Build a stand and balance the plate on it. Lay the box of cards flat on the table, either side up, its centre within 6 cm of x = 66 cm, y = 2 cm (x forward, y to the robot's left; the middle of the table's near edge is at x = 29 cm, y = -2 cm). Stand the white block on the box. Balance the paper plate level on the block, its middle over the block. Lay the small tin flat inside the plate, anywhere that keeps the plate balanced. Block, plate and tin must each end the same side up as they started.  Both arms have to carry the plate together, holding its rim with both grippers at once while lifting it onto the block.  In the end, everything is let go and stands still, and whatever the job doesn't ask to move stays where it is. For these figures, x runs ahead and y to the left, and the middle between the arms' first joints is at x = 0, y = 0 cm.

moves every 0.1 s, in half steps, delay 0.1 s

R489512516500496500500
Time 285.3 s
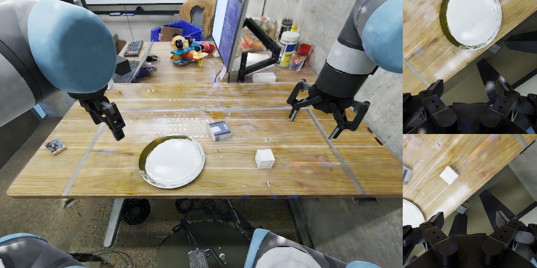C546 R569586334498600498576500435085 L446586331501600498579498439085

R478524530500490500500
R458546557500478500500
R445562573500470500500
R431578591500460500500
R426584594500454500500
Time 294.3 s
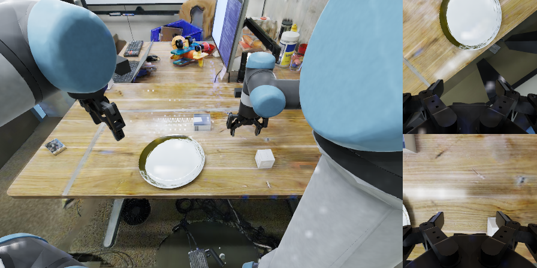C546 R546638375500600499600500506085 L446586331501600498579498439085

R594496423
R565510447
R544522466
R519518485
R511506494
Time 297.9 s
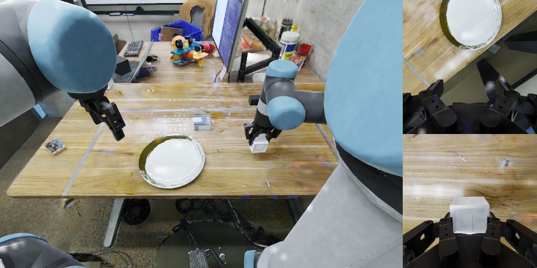C546 R555639368500600500600500507044 L446586331501600498579498439085

R376480605
R375496606500504500490
R376502605
R379510602
R383512600500502500490
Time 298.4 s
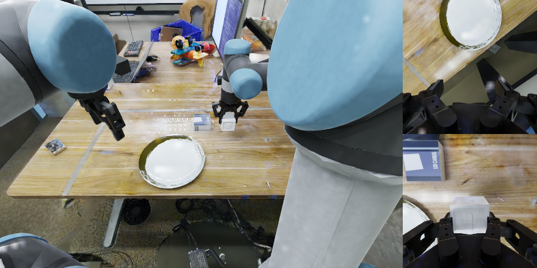C546 R525634394500600500600500505044 L446586331501600498579498439085

R396520587
R406524577
R430534556
R442540547
R470544523
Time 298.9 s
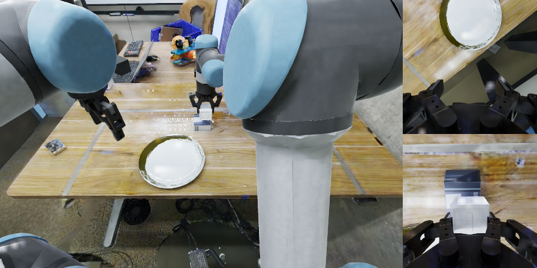C546 R505639412500600500600500504044 L446586331501600498579498439085

R483540511
R497526500
R497514500
R499506498
R499506498
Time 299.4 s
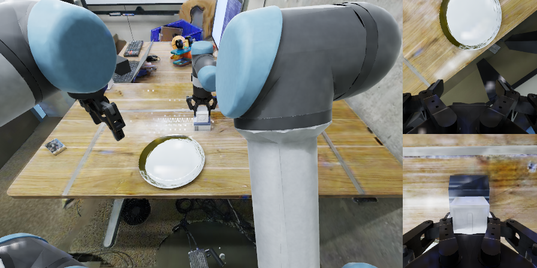C546 R502644415500600500600500504044 L446586331501600498579498439085

R499504498
R499504498
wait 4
R500500500500500500524 L495512506499496496460
R500500500500500500524 L490526513497494492460
R500478500500500500524 L481550525494486482460
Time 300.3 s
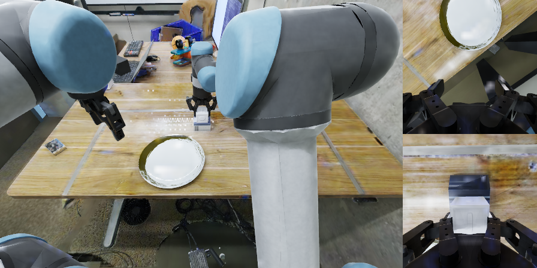C546 R502645414500600500600500504044 L446586331501600498579498439084

R500458500500500500517 L477562533492482476460
R500438497500500500505 L470582543490472464462
R502432496 L468590547487466457472
R511446469500500510500 L466596548485460451486
R522466443501500522500 L468594547484460449500
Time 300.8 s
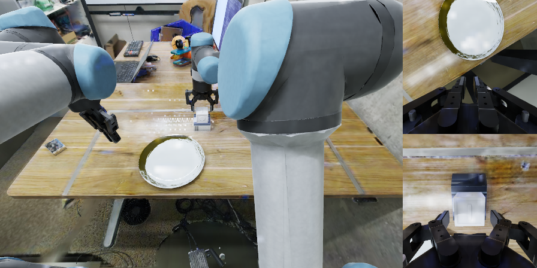C546 R502636413500600499600500504068 L440603340527596493586473457015

R534492406501502547500 L468594547484460449500
R540502391500502566500 L468594547484460449500
R543510382498500580500 L468598550485462451500
R544512386499500581500 L469600552484462452500
R541518383501500580500 L472600549487470460500
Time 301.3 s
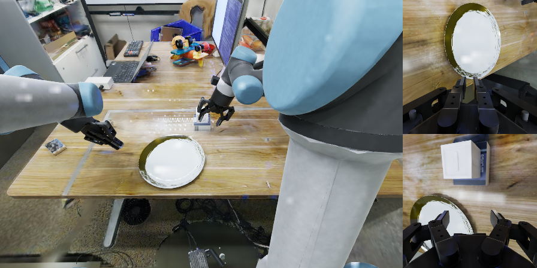C546 R508637393464593498593536503068 L434622350561579496578439485014

R542524380501502577500 L474594548490474467500
R530528391500500553500 L483582541497486482500
R524532406500500530500 L488570534497492492500
R499532443500500507500 L506550521
R484530467 L515540513
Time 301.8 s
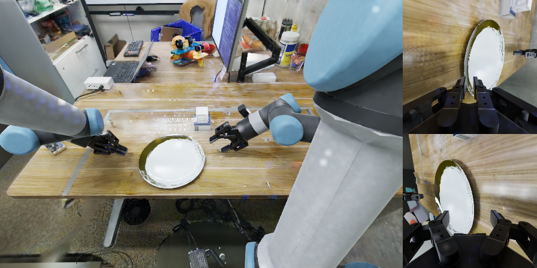C546 R516644366424565497565576502068 L429643360577564502564423502014

R481516495 L515520506
R492506496 L507510502
hold
hold
R500496503
R502496503
R501498502
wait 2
